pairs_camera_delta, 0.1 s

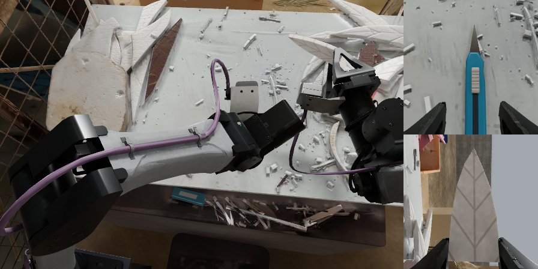R 260 -140 633, -18 -90 40, -10 -39 -92, 39. L 83 -26 711, 6 -30 95, 100 -2 -7, 44. Camera 714, -9 -37 -92

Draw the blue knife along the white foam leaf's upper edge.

R: position x=+0 y=+0 z=+0 grip=-7 | L: position x=+4 y=+2 z=+22 rotation rx=+0.1 ry=+0.5 rz=-0.1 grip=+2
